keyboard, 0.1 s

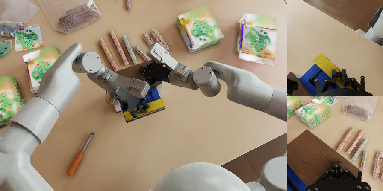R -2 921 366, -74 56 38, 46 0 89, 0. L 0 910 227, 65 68 -33, -43 -3 -90, 14. Camera 1126, 0 96 28, 100 0 0

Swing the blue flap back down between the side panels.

L> d3 s7 x14
